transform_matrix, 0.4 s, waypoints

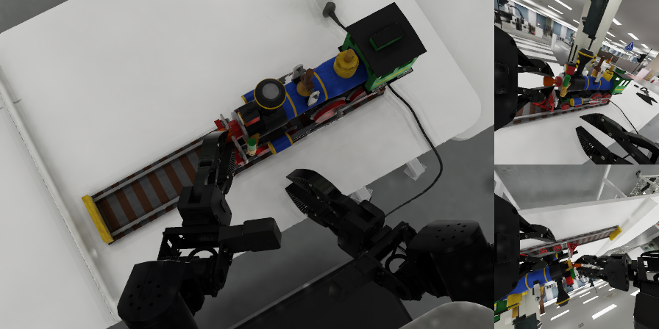R 335 -135 66, 89 29 -36, 44 -28 85, 29. L 449 -59 119, 67 -59 -46, -57 -1 -82, 26. Camera 216 34 1101, 18 -11 -98, -52 -86 0
right matrix: -0.143 0.440 0.887 0.335 0.915 -0.282 0.288 -0.135 0.376 0.853 -0.362 0.066; gripper: 0.029
left matrix: -0.479 -0.573 0.665 0.449 -0.809 -0.008 -0.588 -0.059 0.342 -0.820 -0.459 0.119; gripper: 0.026

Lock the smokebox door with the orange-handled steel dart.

right matrix: -0.143 0.440 0.887 0.335 0.916 -0.281 0.287 -0.134 0.375 0.853 -0.362 0.067
left matrix: -0.553 -0.329 0.766 0.445 -0.808 -0.012 -0.589 -0.060 0.203 -0.944 -0.259 0.114; gripper: 0.000
